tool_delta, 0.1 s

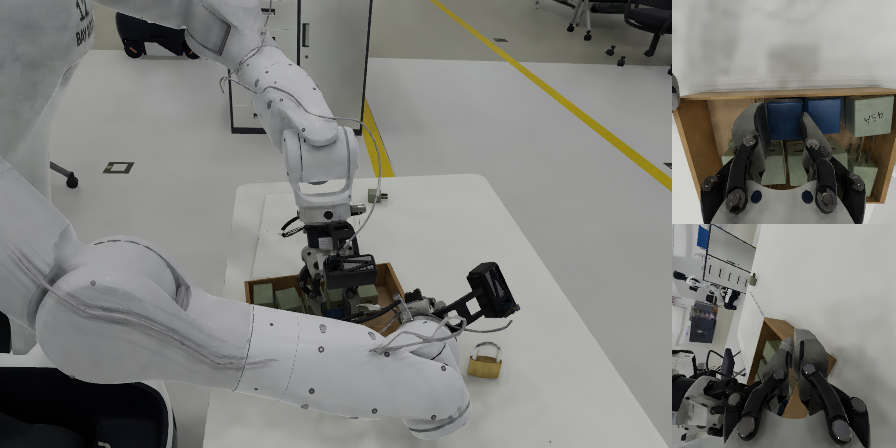R 133 540 589, 18 39 90, 44 79 -43, 0. L -3 554 579, 9 90 -43, -98 0 -21, 38. Camera 612, 0 55 83, 100 0 0

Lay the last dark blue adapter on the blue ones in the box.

R492505500499498501500 L496506508500500500485
